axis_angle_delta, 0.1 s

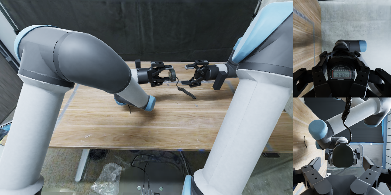R 559 -153 217, -17 99 0, 0 0 100, 85. L 575 -81 219, 17 -99 1, 0 1 100, 56. Camera 29 22 621, 69 1 -72, 1 -100 -1

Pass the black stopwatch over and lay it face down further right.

right position: -0.8 5.3 0.2; rotation: -0.15 -0.13 0.98 0.1
left position: 0.0 0.0 0.0; rotation: -0.38 -0.68 0.63 0.1; gripper: 1.6
